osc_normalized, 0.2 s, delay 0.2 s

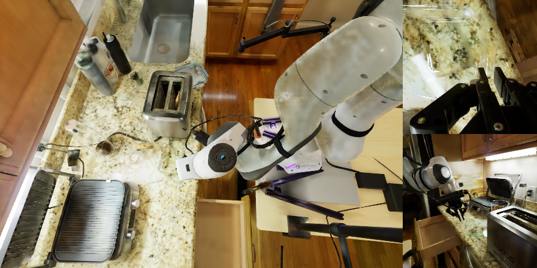R 428 130 105, 25 -13 -96, -85 44 -29, 16. Camera 380 305 859, 3 -40 -91, -100 -8 0

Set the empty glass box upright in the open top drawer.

[0.016, -0.011, -0.060, 0.001, 0.004, -0.007, 0.23]
